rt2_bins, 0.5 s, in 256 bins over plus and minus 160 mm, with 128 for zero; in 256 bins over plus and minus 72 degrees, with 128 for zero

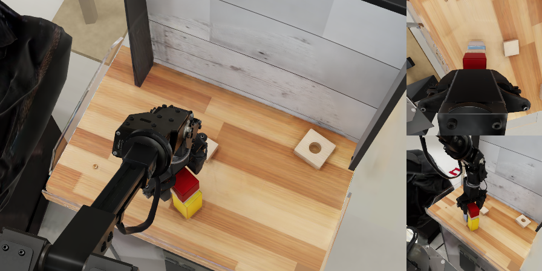R 240 9 96, -2 -1 -100, 91 -42 -2, 46. Camera 2 -121 908, 35 14 -93, 37 -93 0

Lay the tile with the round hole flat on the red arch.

0 130 127 152 128 127 129 48
